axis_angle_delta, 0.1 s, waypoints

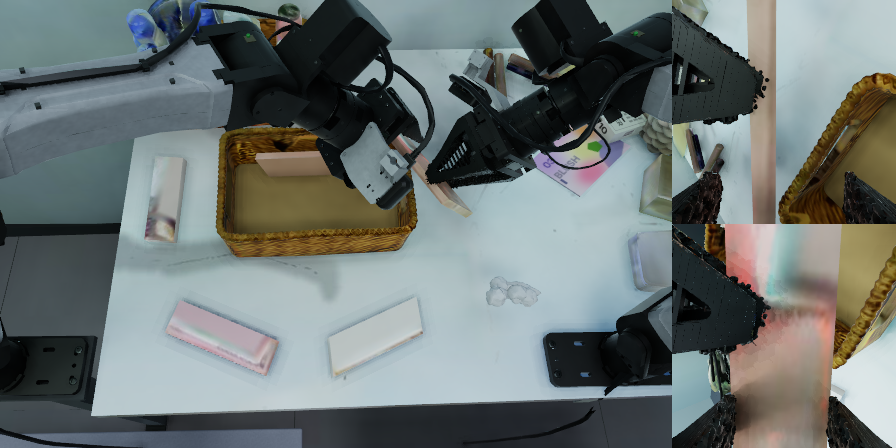R 190 -149 165, -19 72 -67, 26 -62 -74, 47. L 219 -98 163, 2 -69 -72, -43 65 -63, 61. Camera -120 5 716, 41 -4 -91, -2 -100 3

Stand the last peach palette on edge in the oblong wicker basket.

right position: -0.1 0.0 0.0; rotation: -0.76 -0.47 0.45 0.7; gripper: 4.1
left position: 0.3 -0.5 0.3; rotation: -0.79 -0.56 0.26 1.8; gripper: 6.2
